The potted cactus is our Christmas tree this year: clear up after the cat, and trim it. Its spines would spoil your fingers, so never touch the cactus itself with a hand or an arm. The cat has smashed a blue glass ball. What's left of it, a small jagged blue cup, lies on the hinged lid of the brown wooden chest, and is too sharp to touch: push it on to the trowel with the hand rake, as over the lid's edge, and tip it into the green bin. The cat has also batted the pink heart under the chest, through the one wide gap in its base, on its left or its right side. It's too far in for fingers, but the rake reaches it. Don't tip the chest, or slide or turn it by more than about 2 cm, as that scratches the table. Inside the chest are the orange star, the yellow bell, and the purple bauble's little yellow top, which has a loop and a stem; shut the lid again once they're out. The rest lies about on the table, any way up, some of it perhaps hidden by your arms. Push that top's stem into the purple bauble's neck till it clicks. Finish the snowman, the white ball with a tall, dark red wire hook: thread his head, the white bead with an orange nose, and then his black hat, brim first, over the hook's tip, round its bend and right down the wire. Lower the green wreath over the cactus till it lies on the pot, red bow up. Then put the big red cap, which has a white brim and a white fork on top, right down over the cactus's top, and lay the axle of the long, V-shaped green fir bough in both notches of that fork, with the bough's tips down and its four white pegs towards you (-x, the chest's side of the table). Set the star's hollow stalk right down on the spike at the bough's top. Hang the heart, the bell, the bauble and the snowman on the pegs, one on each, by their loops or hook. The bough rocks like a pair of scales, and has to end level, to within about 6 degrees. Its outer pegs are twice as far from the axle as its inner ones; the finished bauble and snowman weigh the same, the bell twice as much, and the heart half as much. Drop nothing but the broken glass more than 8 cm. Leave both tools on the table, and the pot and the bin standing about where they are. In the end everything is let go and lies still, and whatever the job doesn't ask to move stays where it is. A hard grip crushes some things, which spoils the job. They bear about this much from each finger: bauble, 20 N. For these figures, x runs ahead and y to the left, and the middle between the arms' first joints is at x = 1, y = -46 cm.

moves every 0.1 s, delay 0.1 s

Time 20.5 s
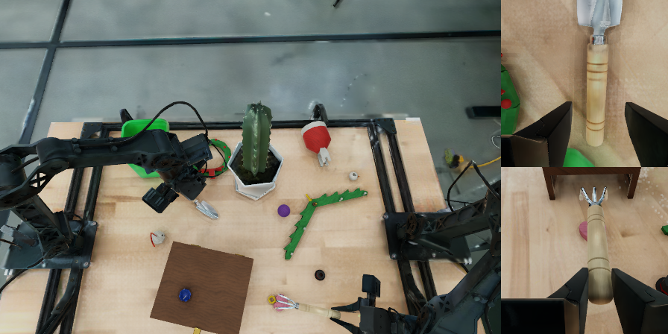C566 R553691241418556515520502598017 L457701319501600499441500419036

L500517500
L500513500
L500510500
L500505500
L499503500
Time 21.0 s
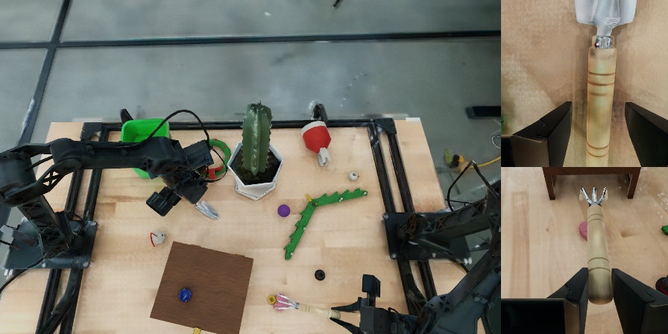C566 R553691241418556515520502598017 L457708320501600499441500419036

L500500500500500500470
L499499501500500500470
L499500500500500500481
L500500500500500500491
L499499500500500500491
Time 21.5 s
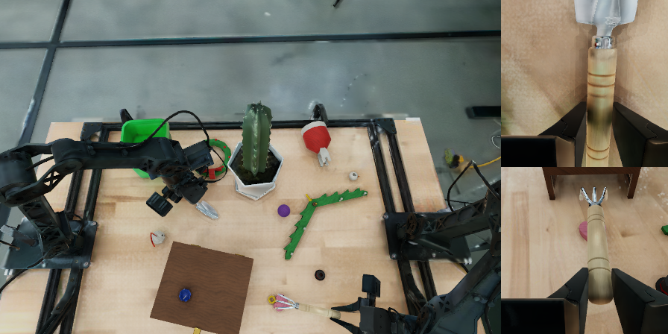C566 R553691241418556515520502598017 L456708319501600499441500419016

L500499500500500500491
L500494500
L500487500
L500480500
L500477500
L500479500
L499483500
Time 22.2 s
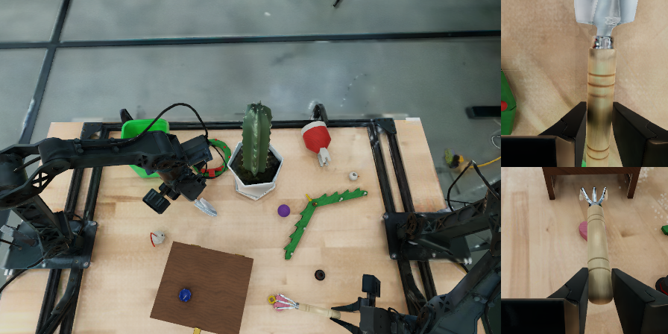C566 R553691241418556515520502598017 L456700319501600499441500419016

L500491500
L500497501
hold
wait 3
R497485502499500499490 L497487498
R494471503 L494476496
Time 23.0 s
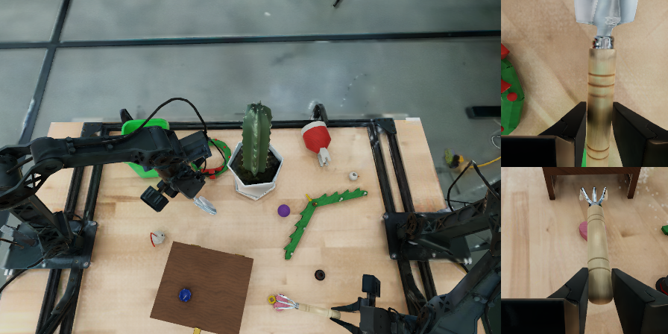C566 R553690241418556515520503598017 L456696320501600499441500419016

R480457504 L487467488500498499490
R468453506500501499490 L479465481501496499490
R455456505 L470471471501493499490
R448463504499501498490 L465477465501492499490
R442474502499500499490 L462486460500491498490
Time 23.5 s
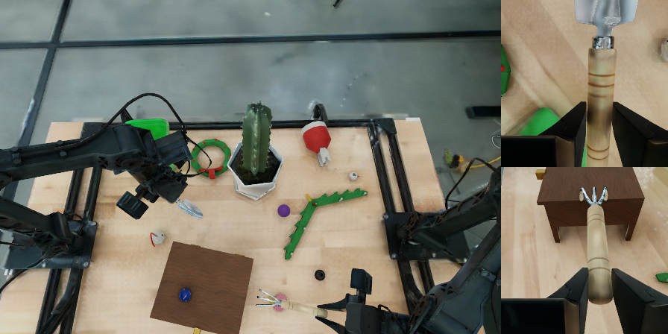C566 R538670242420558516521503598017 L447681310502600500446501416016

R439480500500500501490 L461491458500491498490
R443492499501499503490 L461498457500490497490
R448500498501499504490 L461502457500490497490
R465511498501500503490 L462507456499490497490
R480516497 L463510456498490497490
